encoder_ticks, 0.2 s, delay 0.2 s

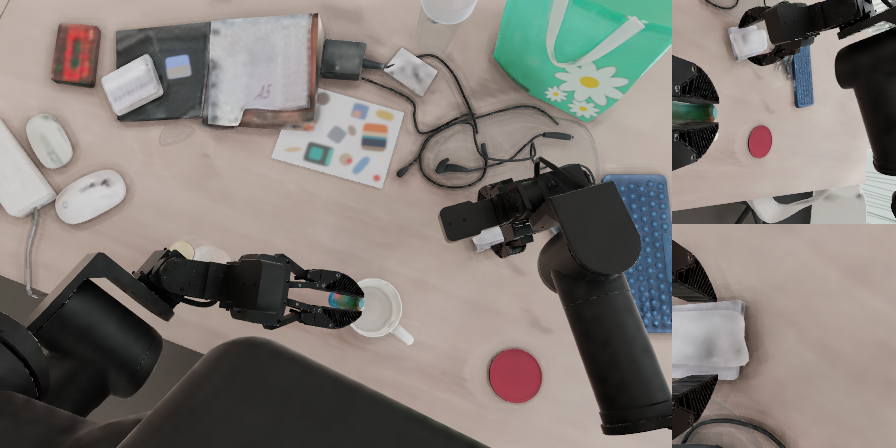R joints -19 -27 39 -85 60 -3 81, 383 -176 29, -1 0 -100, 82 58 0, 64. L joints 44 21 -10 -142 -23 18 -60, 174 11 218, 18 -82 -54, -98 -21 0, 17. Camera 151 23 940, 16 6 -99, 34 -94 0
1830,1741,2497,1076,2726,2012,2966,64,2548,2289,1932,427,1791,2256,1369,17

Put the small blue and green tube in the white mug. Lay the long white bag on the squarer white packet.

1819,1709,2445,1009,2635,1994,3051,66,2459,2274,1812,510,1756,2279,1430,2
